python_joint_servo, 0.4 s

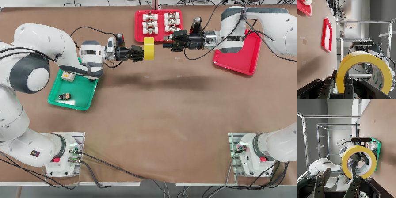R joints 14 15 14 -125 108 110 -54, 466 -34 318, -2 100 -1, -1 -1 -100, 51. L joints -23 26 -2 -124 -113 104 64, 467 48 218, 1 -100 -3, 1 -3 100, 19. Camera -47 35 1040, 30 2 -95, 0 -100 -2
right.servo_j([0.243, 0.265, 0.240, -2.188, 1.891, 1.920, -0.943])
right.gripper.move(0.051)
left.servo_j([-0.409, 0.460, -0.036, -2.166, -1.974, 1.812, 1.117])
left.gripper.move(0.019)

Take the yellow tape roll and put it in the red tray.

right.servo_j([0.246, 0.274, 0.245, -2.175, 1.916, 1.930, -0.966])
right.gripper.move(0.050)
left.servo_j([-0.408, 0.474, -0.036, -2.150, -1.982, 1.791, 1.128])
left.gripper.move(0.000)
